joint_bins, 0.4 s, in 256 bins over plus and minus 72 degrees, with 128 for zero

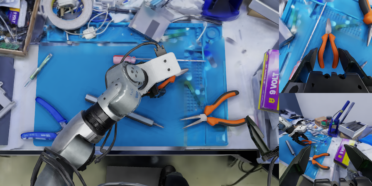R joints -10 -22 -58 -36 8 54 80, 245 -262 173, 86 44 -25, 44 -90 -3, 82. L joints -69 7 -36 23 7 69 -51, 333 -52 24, 19 -48 -86, -92 -39 2, 53. Camera 141 5 847, 19 -1 -98, 4 -100 2

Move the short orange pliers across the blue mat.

128 128 128 128 128 128 128 255 130 127 128 132 128 123 130 38
